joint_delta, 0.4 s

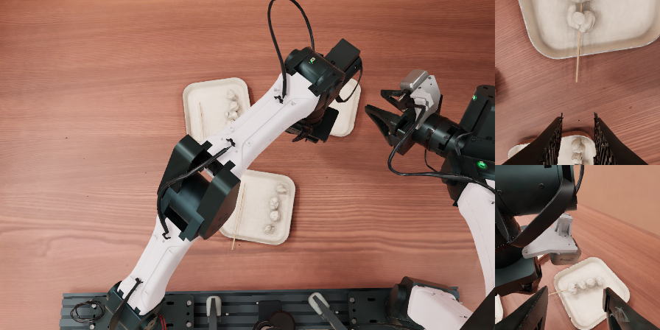R joints -13 73 41 -2 -52 -28, 350 -198 213, 67 65 -35, 69 -73 -2, 43. L joints -44 137 125 -76 -1 -17, 348 -76 96, 4 -4 -100, -44 -90 2, 28. Camera 19 28 894, 31 1 -95, -2 -100 -2

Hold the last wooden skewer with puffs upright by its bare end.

R500500500500500500501 L501520496531491542499
